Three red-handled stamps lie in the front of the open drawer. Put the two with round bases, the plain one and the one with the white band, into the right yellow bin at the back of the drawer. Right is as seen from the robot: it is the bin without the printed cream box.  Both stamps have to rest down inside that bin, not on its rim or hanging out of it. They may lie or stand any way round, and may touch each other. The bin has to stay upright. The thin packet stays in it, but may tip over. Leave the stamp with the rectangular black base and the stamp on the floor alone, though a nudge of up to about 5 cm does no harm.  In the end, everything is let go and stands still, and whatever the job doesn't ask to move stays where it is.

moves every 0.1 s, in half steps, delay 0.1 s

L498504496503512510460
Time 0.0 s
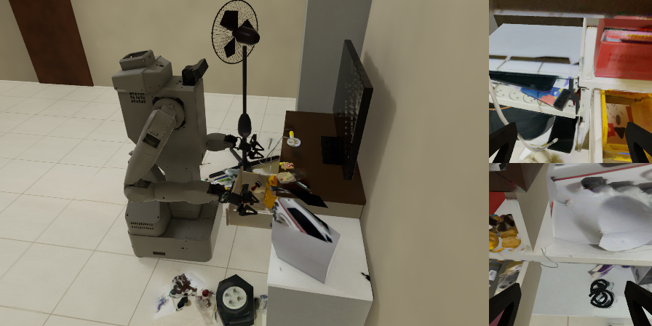C535 R514778557593534488487499401089e356769583 L527779684593535492491501400089e368769694

L499502486506524519460
L497502486510530523471
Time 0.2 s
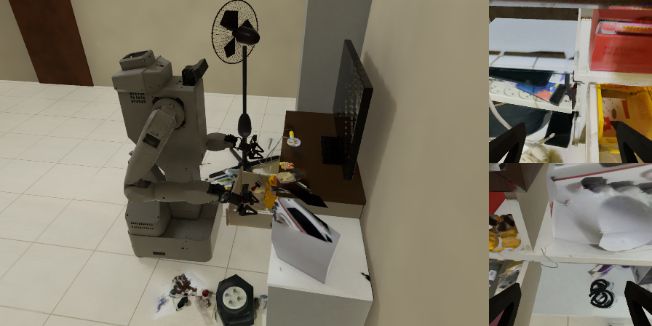C535 R514778557593534488487499401089e356769583 L525783682589544485483501401054e369769699

L499494486512532519492
L498498480512532517500
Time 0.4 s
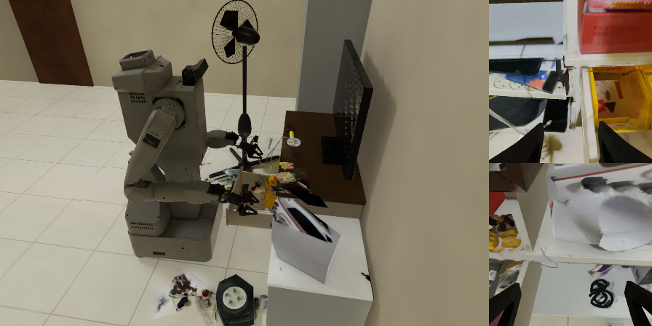C535 R514778557593534488487499401089e356769583 L525783682583551477472503404044e372768708

L496504480514532517500
L494506479516532516500
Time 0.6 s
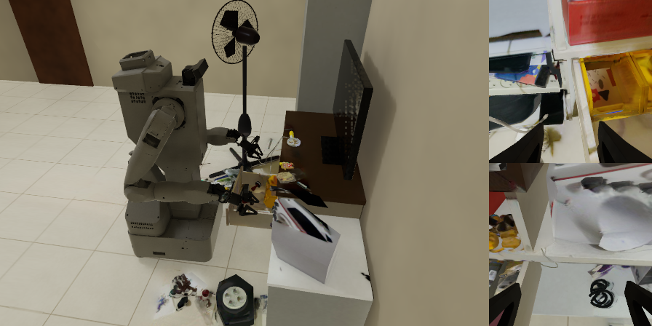C535 R514778557593534488487499401089e356769583 L524785681577558471462505408044e376767717

L493506477516534516500
L494506481516534514500
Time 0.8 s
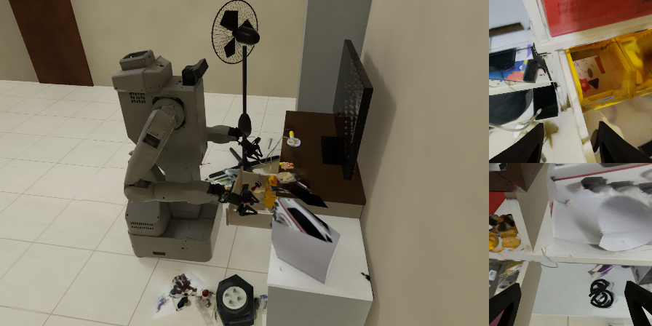C535 R514778557593534488487499401089e356769583 L522786678568564465451506413044e381766726

L494508485518532514500
L494510485520532514500
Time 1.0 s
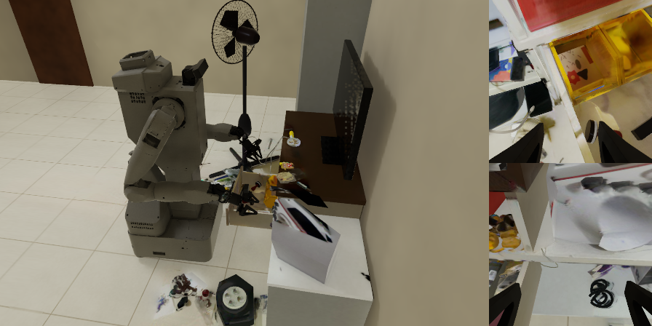C535 R514778557593534488487499401089e356769583 L520788676560570461441507420044e387763734

L494510481520534514500e585460596
L497508486519534512500e588454593
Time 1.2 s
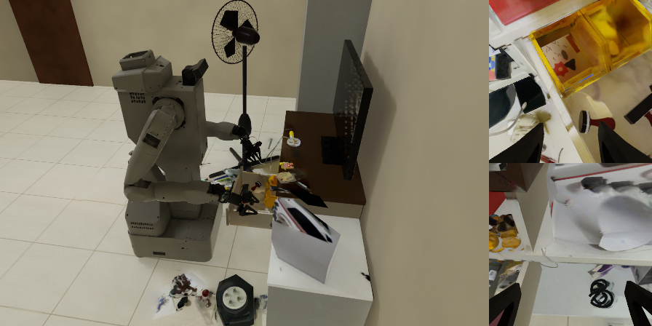C535 R514778557593534488487499401089e356769583 L519790673552575459432508427044e394760743

L495510486521534512500e594450587
L495510486521536512500e599450576
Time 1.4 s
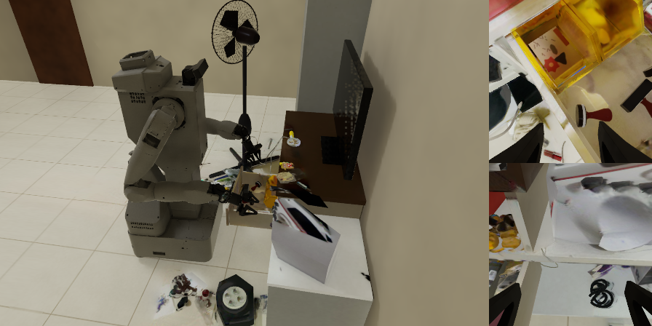C535 R514778557593534488487499401089e356769583 L517791671543580458424508436044e402756750

L497508486521536510500e601448566
L503506490523534508500
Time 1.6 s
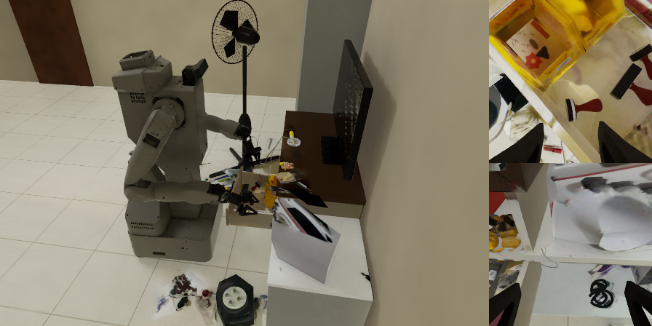C535 R514778557593534488487499401089e356769583 L514794668532585458415506448044e410751757

L503504492523532506500
L503504490523534506500
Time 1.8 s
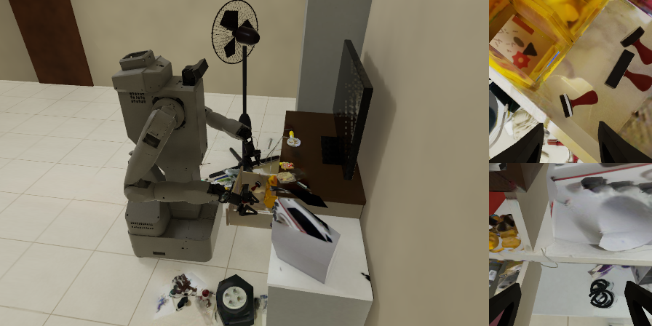C535 R514778557593534488487499401089e356769583 L513796667525589461410507458044e419747761

L503504488523536506500e599458524
L503506488525536505500e600462514
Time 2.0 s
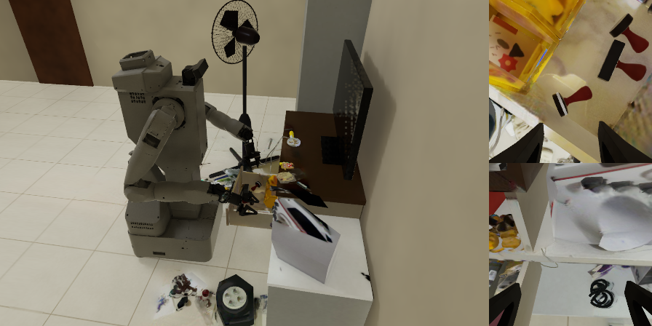C535 R514778557593534488487499401089e356769583 L512797666519591463406506468044e426744763

L503508486527540507500e603464505
L500508484529542507500e606466497
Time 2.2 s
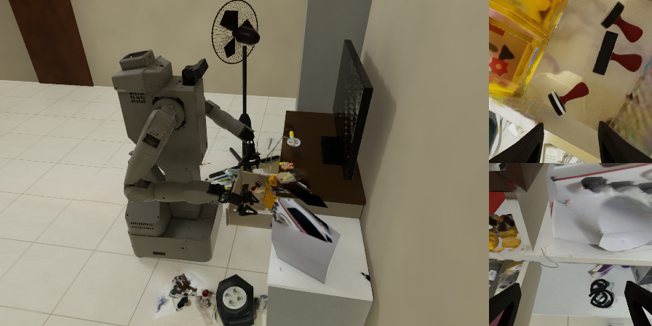C535 R514778557593534488487499401089e356769583 L510799665513594467403505477044e432742764

L500510482531544507500e607470489
L500510482533548507500e611470482
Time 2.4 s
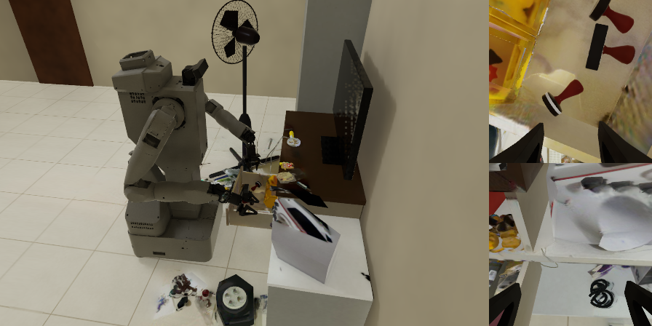C535 R514778557593534488487499401089e356769583 L509800663508596472401504486044e438741763

L500510482533548507500e606474475
L504504485528540503500e586482477
